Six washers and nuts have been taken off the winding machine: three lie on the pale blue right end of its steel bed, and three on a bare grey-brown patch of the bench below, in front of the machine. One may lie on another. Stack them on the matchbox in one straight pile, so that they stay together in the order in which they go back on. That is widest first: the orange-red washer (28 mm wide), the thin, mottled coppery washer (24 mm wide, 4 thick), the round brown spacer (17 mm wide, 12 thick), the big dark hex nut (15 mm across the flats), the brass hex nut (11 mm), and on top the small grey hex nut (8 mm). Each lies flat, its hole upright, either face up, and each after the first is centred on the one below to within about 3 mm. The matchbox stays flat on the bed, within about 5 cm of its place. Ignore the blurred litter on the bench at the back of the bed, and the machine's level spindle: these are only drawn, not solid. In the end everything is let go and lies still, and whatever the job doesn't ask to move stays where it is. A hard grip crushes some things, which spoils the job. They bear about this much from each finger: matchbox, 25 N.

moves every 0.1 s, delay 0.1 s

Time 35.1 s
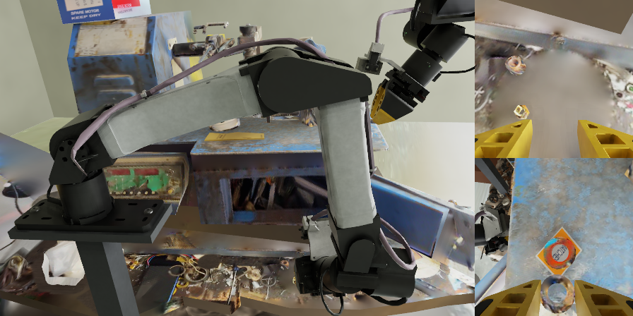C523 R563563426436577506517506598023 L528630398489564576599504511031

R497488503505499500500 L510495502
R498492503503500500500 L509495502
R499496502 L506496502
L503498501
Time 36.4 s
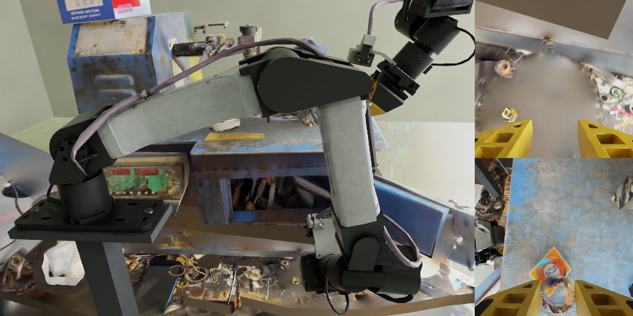C523 R559559428436576511516499599023 L531629399491562578600502510031

R493516496496501499500
R494517494495500499500
R496520494495501500500
R497522494495501500500
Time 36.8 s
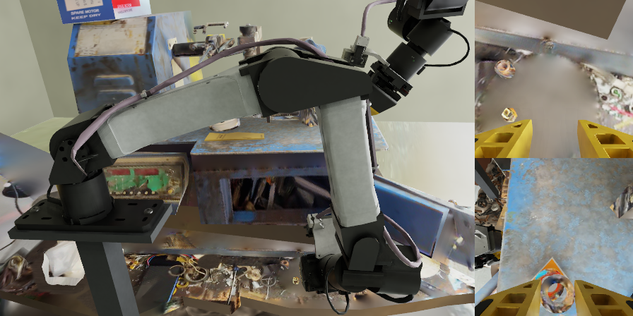C523 R556559429436576513516497599023 L531629399491562578600502510031

R498523493494501499500
R499520492494500499500
R500517493495500499500
R501516494495500499500
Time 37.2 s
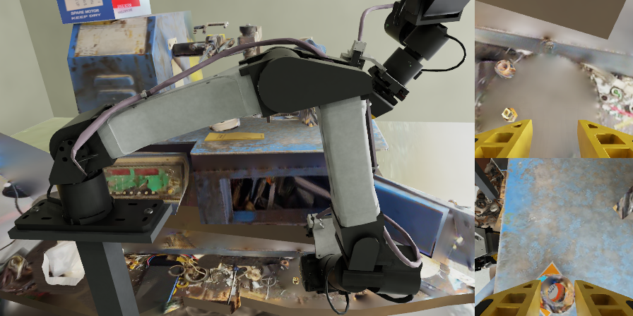C523 R555561429436576513516497599023 L531629399491562578600502510031

R501516494495500499500
R501516494495500499500
R501515494495500499500
R501512495496500500500
R501507496
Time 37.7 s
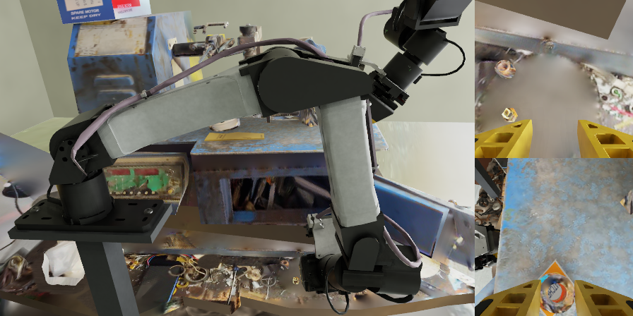C523 R555564428436576510516500599023 L531629399491562578599502510031

R501503498
hold
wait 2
R500502500
R500504500
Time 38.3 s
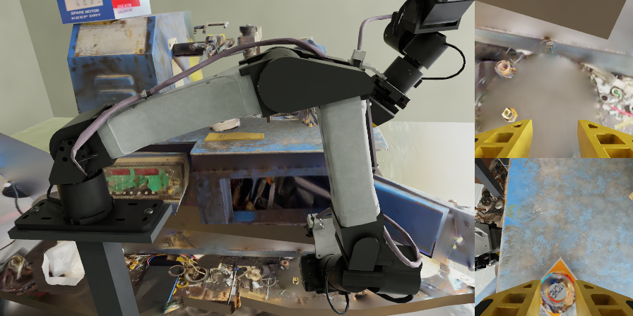C523 R555566427436577509516502599023 L531629399491562578599502510031

R500503500
hold
hold
hold
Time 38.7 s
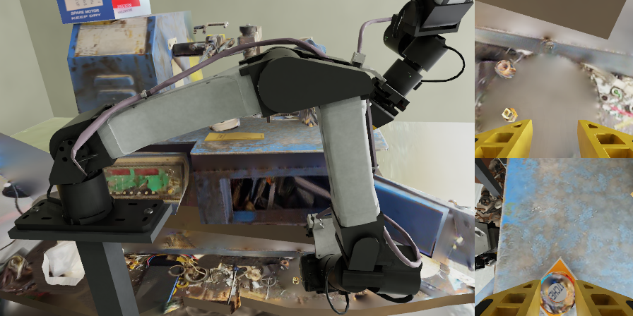C523 R555567427436577509516502599023 L531629399491562578599502510031

hold
R500499500500500500528
R500499500500500500528
R500499500500500500515
hold
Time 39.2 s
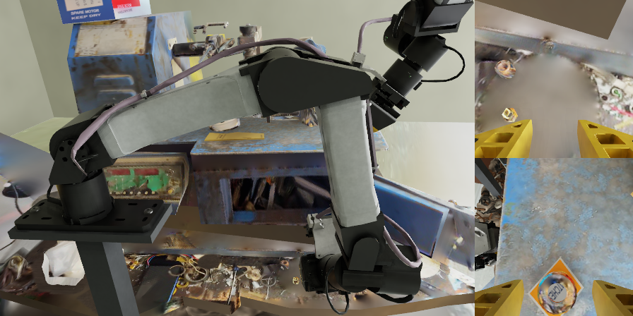C523 R555567427436577509516502599049 L531629399491562578599502510031

hold
hold
R499485502503500501515 L492498501501503500500
R499470504506500501515 L484496502503506500500
R500460507506499501507 L474493503504510502505
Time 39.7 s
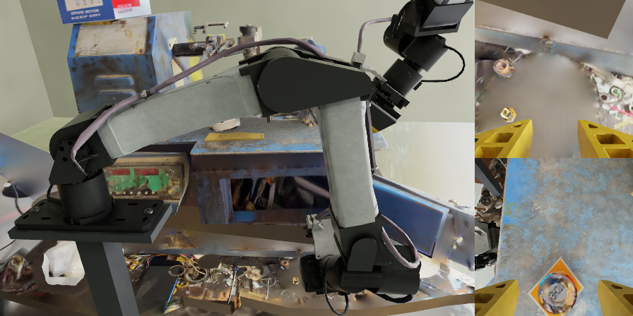C523 R555566426437577508516503599064 L529630399493563578600500508031

R501452512507498502500 L473488504506512503505
R503455530509494504500 L476484504506513504508
R504461541509490505500 L477484505507513505505
R506471545509490506500 L480486504507512505500
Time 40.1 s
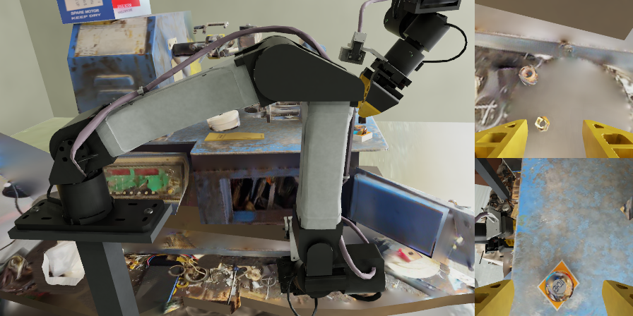C523 R556556429435576506513503599064 L522629400502561579600498499040

R506489541506489506495 L483489506506510505500
R505496536504489505495 L487491508505508505500
R504498535505489505492 L489493509505506505500
R503496530506491505492 L490495508505505505500
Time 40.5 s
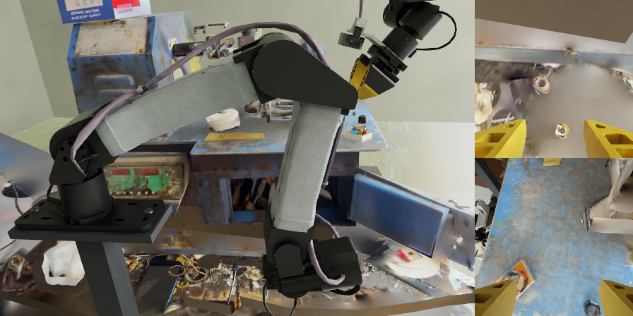C523 R557553441431573500505504600059 L518628402509558581599498490041

R505498522506493504492 L490497508504504504505
R506501515505495503492 L488499507503503505505
R507503511504496502492 L486502507503502506500
R507503509503497502495 L486503506503502505500
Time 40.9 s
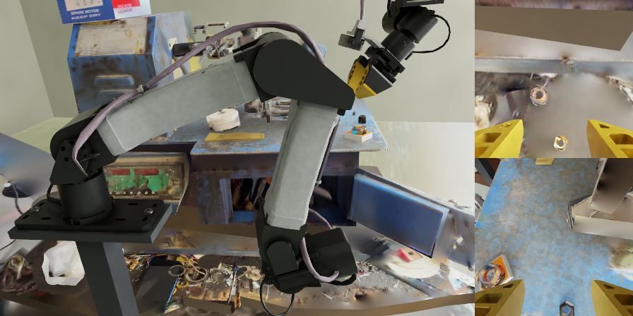C523 R559555447429571497498503600046 L518626404512557582599498486045

R507503508502498501500 L486504505503502505500
R507502508502498501500 L482506505502502506500
R506502509502499501500 L481506505502501506500
R506502509503499501500 L481506504502501506500
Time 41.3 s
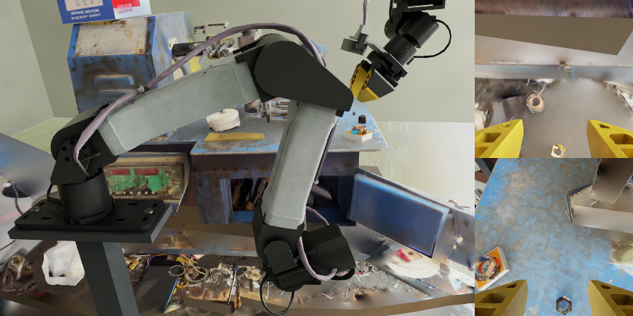C523 R560558448429570495496504600043 L519626406514556582599498485045

R505500507503499501500 L483506502502501506500
R503498506503499501500 L483505501502501505500
R502496506503499501500 L484505501502501505500
R502496506 L484505501501500505500
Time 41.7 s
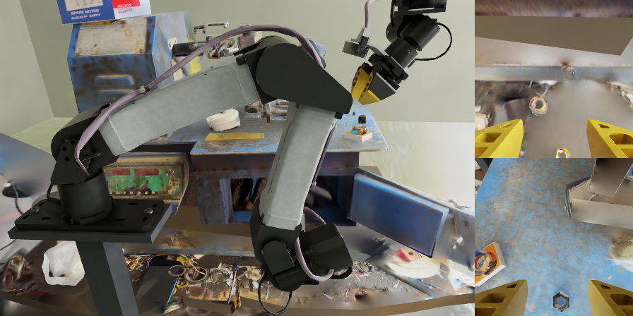C523 R561559448429570495496503600043 L518627406514555582599498484045

R502496506 L484505501501500505500
R502497505 L487503501501500504500
R502497504 L492501500
R501498502 L498500500
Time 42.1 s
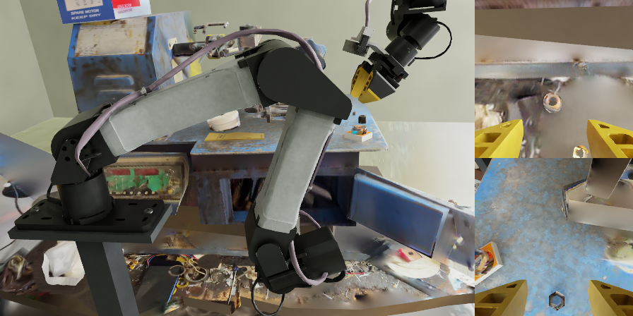C523 R561558449428570496496502600043 L514628406512556582599503484045

R501499501 L500499500
hold
hold
R502509500 L501503507
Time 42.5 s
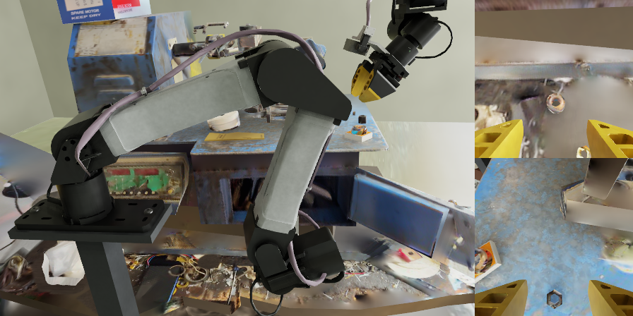C523 R562558449428570496495501600043 L514628406512555583599503484045

R503518499 L502507514
R504525497 L501510518
R504530493 L504512517
R503529491496501500500 L509511512
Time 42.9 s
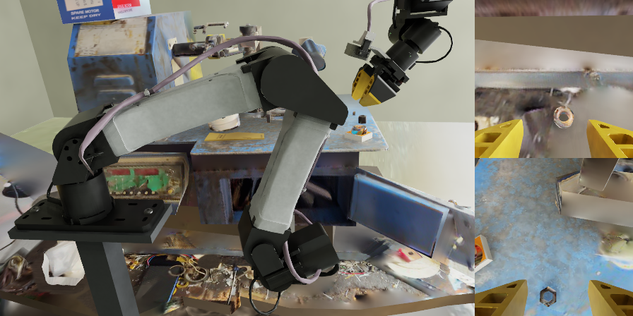C523 R563562451428569498496499600043 L513630412510554584599503486045

R502525491496501500500 L511511509
R501519492497500500500 L510511505498502500500
R501515493 L509510503498502499500
R500512494 L509507501498502498500
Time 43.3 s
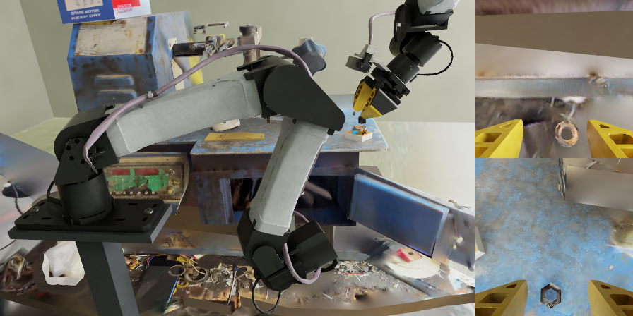C523 R563567450428569497496500600043 L513632414510553584599504485045

R500510494 L509505500497501498500
R500508493 L509503500497501498500
R500508494 L509503500497501498500
R500508493498501500495 L508503500498501498495
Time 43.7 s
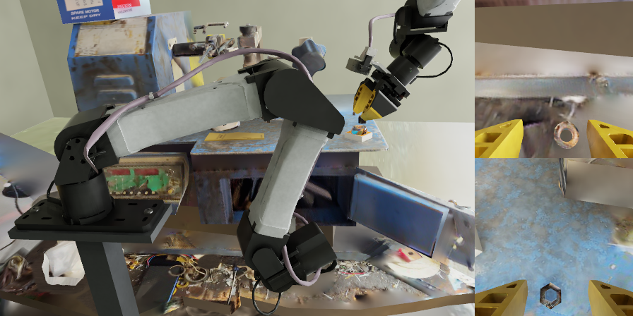C523 R563569450428569496496501600043 L513633415510553584599504485045

R500505495498501500495 L509503499498501498495
R500502496499500500492 L507502499498501499492
R500498500500500500492 L504502499498501500492
R500498500500500500493 L501501499499501500494
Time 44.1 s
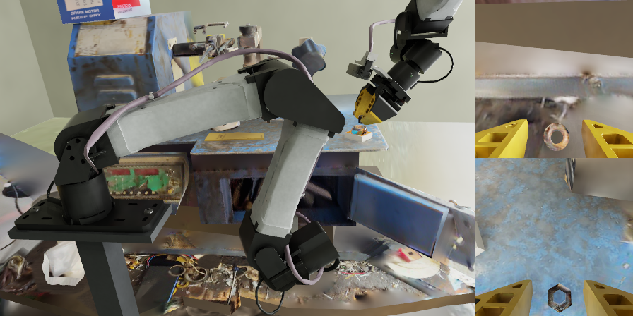C523 R563570448428569496496502600034 L515634414512554583599503485036

hold
hold
hold
hold
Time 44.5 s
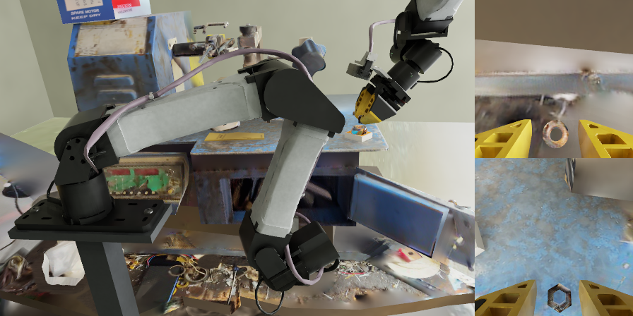C523 R563570448428569496496502600030 L515634414512555583599503484032

hold
R500499501500500500495 L500499501500500500495
R500499501500500500495 L500499501500499500495
R500498501500500500492 L500499500500499500492
R500499501500500500492 L500499500500500500492
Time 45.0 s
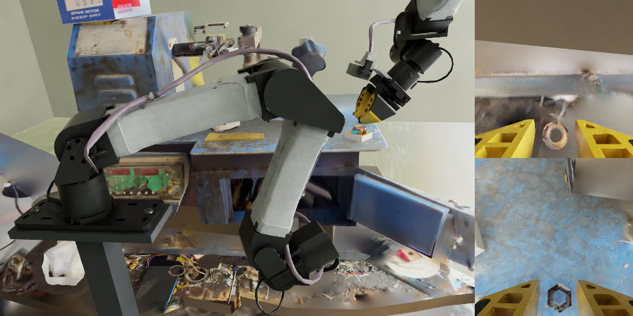C523 R563570448428569496496502600024 L515634414512555583599503484026

R500499501501500500492 L501499500500500499492
R500499501501500500492 L500499500500500500492
R500499501500500500493 L501499500500500500492
R500499501500500500494 L501499500500500499493
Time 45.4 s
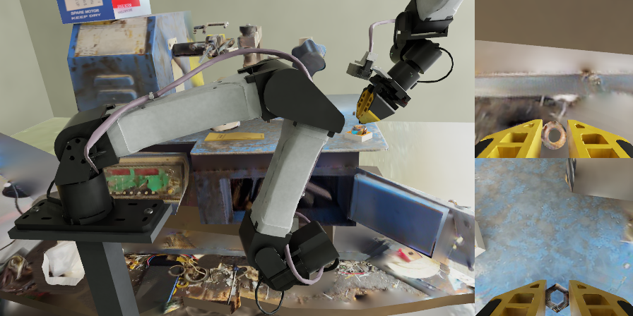C523 R563570448428569495496502600014 L515634414512555583599503484016

R500499501501500500495 L501499500500500499495
R500499502501500500495 L500500500500500500495
R500486504503500500506 L509485502501500497506
R500473506506500500500 L518470503501500494500
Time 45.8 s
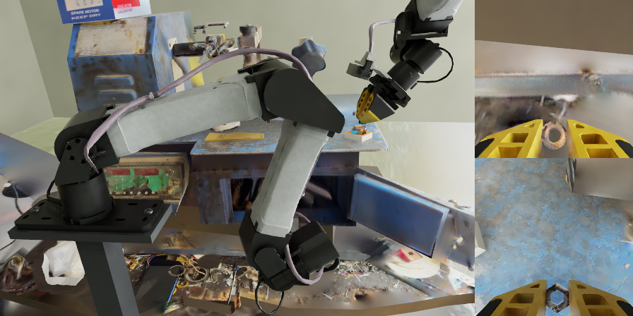C523 R563570448428569495496502600014 L515634414512555583599503484016

R500471506506501500500 L521457499501499494500
R500471506507500500500 L522451494501499495500
R500475506506500500500 L515464493501499495500
R501479504504500500500 L512465489501499496500
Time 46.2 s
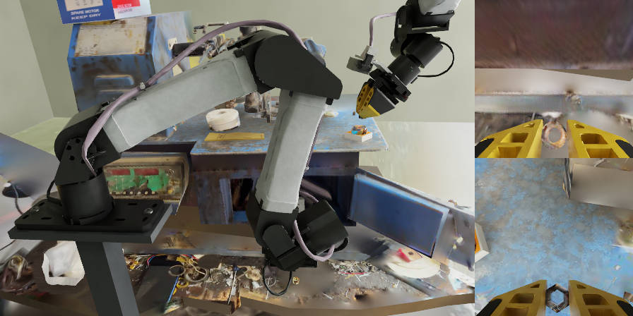C523 R563567449428569497496500600014 L520623415512555583599500485016

R502481503504500500500 L509463487
R502480504504500500500 L513454485502499497500
R502480504505500500500 L516461490503499493500
R502480504505500500500 L514461490503498494500
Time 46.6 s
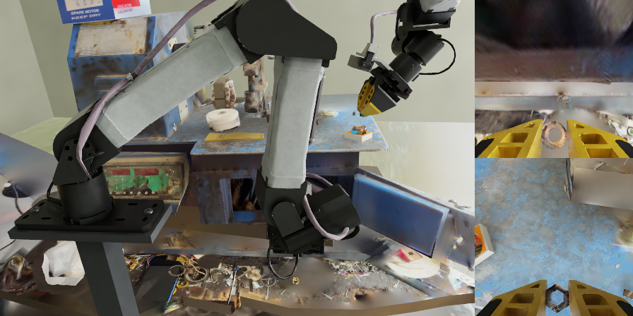C523 R564566448428569496496501600014 L524611411513556582599500485016

R503480504505500500500 L508461489502498498500
R504480503504500500500 L512454488502498497500
R504479503505499500500 L520449488503498494500
R504479503505499500500 L521449490503497494500
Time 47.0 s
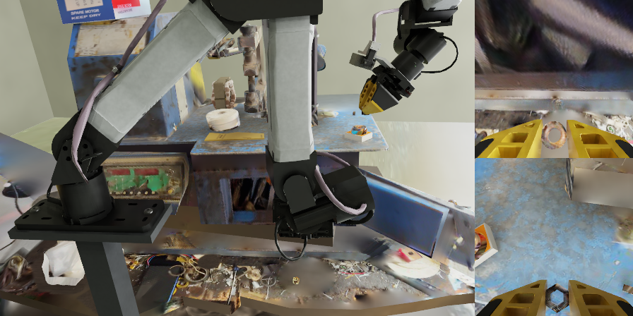C523 R565565448428569496497503600014 L524602408509557582599504486016

R504479503505499500500 L524450491503497493500
R507479503506499500500 L529448493503497492500
R510478503506499500500 L531447494503497492500
R511478502506498500500 L531448495503497492500
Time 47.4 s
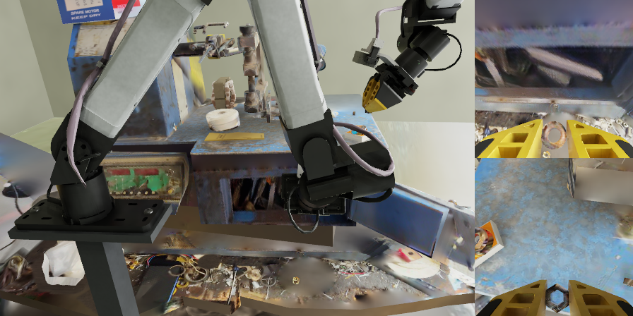C523 R566564447428569495497504600014 L528589405506557582599507489016

R512478502506498499500 L533449499503497492500
R511479502506498499500 L533449501503497492500
R512480502506498499500 L533449503503497492500
R512481502506498499500 L534450509503496493500
